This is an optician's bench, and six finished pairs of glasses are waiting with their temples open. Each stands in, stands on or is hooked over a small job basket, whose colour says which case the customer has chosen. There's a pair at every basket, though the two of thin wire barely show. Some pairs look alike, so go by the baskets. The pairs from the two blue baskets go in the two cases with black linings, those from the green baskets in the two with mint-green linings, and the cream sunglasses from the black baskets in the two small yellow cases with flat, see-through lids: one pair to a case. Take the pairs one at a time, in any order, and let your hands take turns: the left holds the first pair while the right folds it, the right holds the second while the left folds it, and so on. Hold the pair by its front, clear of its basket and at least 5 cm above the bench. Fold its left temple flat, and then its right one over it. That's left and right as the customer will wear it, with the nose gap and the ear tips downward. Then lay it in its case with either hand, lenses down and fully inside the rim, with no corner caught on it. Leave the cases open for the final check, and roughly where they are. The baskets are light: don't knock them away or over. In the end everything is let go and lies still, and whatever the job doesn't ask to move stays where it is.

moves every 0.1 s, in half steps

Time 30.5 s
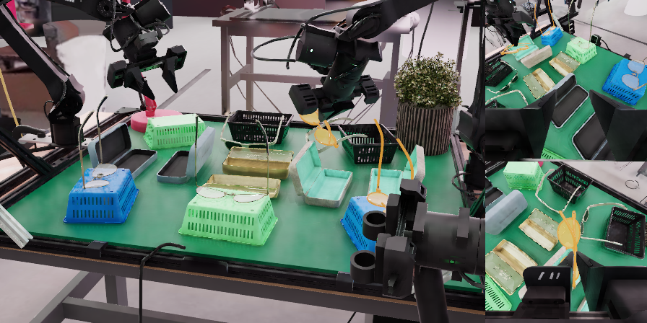C520 R541590545480581556592496539004 L458579558551563441418514444051

R513512469494514499497 L463498474502508502490
R518518464492518499497 L452496465502510502490
R519522454490522501497 L440498455502514504493
R513514473492512499497 L464500476502508504500
R509518475492514501497 L465500474502510504490
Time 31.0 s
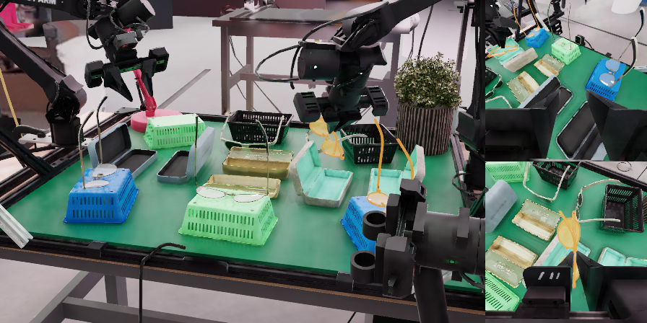C520 R545594537488584553596498526004 L447578550543565438413512452039

R510528467490520501497 L452500465502514504490
R510528465490520501497 L452500465502514504494
R505530472488522501497 L454502465502514504495
R502534478486524500497 L456502463504516504500
R500526484488518501497 L465502472504512504500
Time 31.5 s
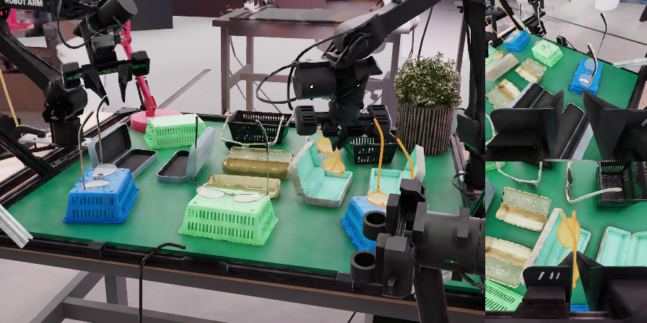C520 R546600530496588547600500509004 L436578541533567434407510464028

R501520490488520499497 L476504479502512504500
R499520494486524500497 L478504478504518504500
R502516496490518501497 L484504484504514504500
R502514498488518501497 L489504489504514504500
R500514496484522500497 L491508489503516506500
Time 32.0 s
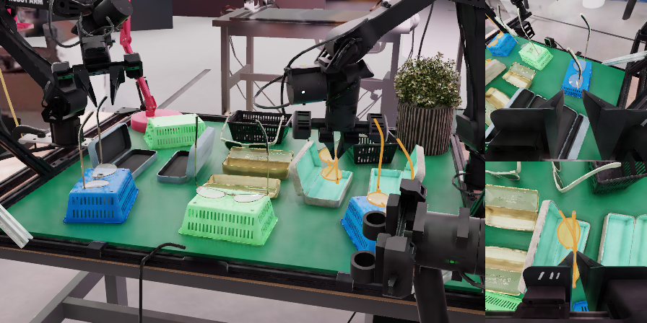C520 R546605529503593537600500491004 L431579537522570432403508477028

R500516498480526500497 L492508485503522506500
R502516498482524500497 L493510487503520506500
R502510498488516501497 L497508492504512504500
R500508498490512501497 L501506494504510502500
R498510496490512501496 L501506494504512504500
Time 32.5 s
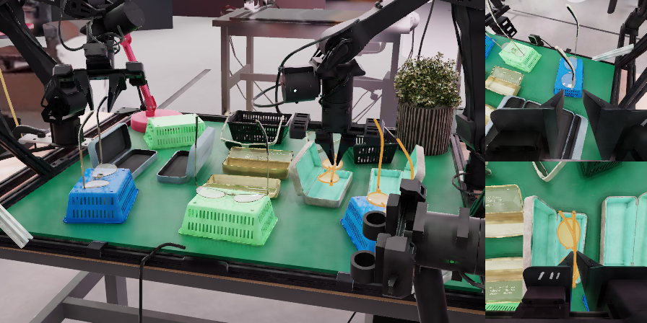C520 R546608529508597524597499474004 L430581534508573432400502491028

R500510498488514501496 L501506494504514504500
R500508498492510501496 L501504494502510502500
R502508498494506499496 L499506494502510502500
R502510498 L498506496504510504500
R500506498 L500504496502508504500
